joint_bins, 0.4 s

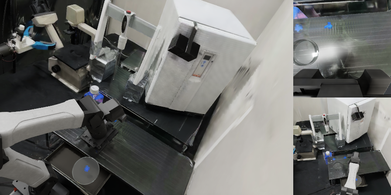R joints -20 62 55 -62 -6 -16, 188 -63 21, 38 -2 -93, -5 -100 0, 43. Camera -181 -294 699, 73 22 -64, 49 -82 28

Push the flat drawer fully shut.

120 118 122 122 125 120 152
